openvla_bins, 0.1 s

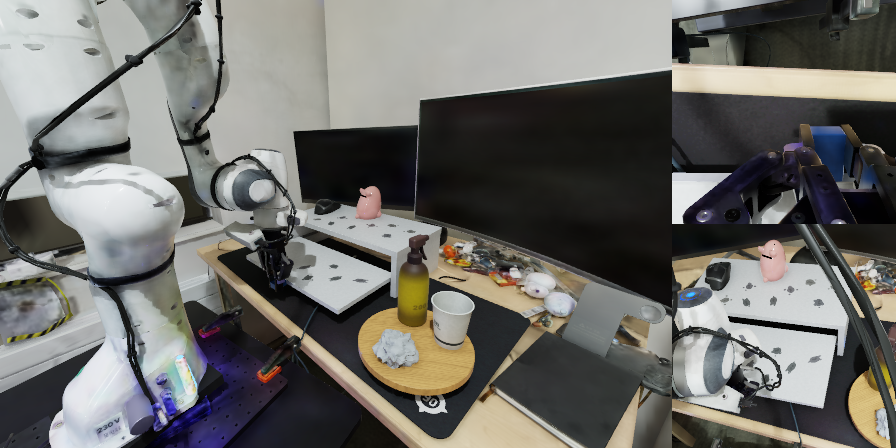R -159 162 770, -1 96 28, -69 -21 69, 26. Camera 449, -5 -94 -33

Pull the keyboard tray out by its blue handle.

128 128 128 128 128 128 0
